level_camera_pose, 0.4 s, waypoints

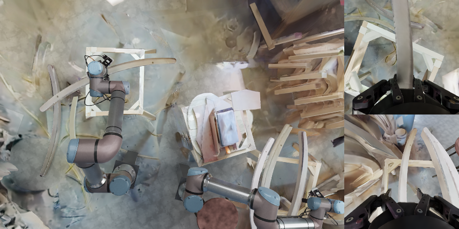R 1031 1745 -747, -6 96 -27, -98 0 19, 79. L -336 1782 130, 0 100 0, -37 0 93, 45. Camera 2285, 5 100 -8, 100 -5 0
R758936063494596473402500519079 L416946282500600500463500593045

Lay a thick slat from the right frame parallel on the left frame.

R759959068500600501401500517079 L404941281500600500429500571004
